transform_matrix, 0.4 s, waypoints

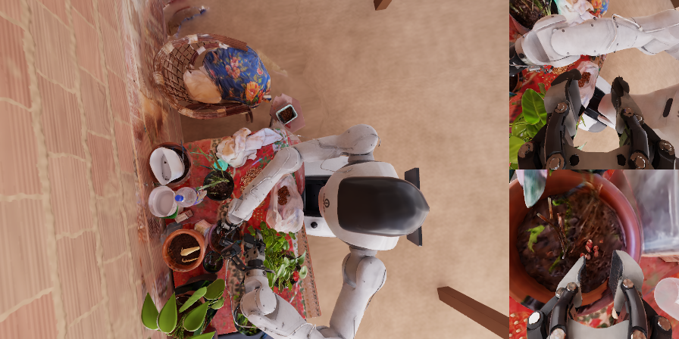R 573 178 126, 42 55 -72, 90 -38 24, 30. L 410 126 468, 8 -77 -63, -66 -52 55, 34. Camera 406 -52 1452, 1 -7 -100, -100 -2 0
right matrix: 0.141 0.896 0.421 0.573 0.745 -0.376 0.551 0.178 0.652 0.236 -0.720 0.126; gripper: 0.030
left matrix: 0.747 -0.659 0.085 0.410 -0.368 -0.516 -0.774 0.126 0.554 0.547 -0.628 0.468; gripper: 0.034

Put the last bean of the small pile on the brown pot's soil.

right matrix: 0.139 0.897 0.420 0.551 0.741 -0.375 0.556 0.139 0.657 0.234 -0.717 0.190
left gripper: 0.035
